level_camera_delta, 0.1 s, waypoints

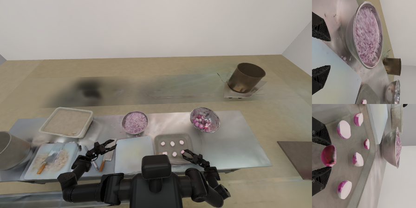R 302 1320 380, -76 32 57, 60 0 80, 42. L -411 1197 441, 67 41 62, 68 0 -73, 50. Camera 1346, 0 78 62, 100 -1 0

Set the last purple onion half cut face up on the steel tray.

R500500500501499499458 L500499499500500500501
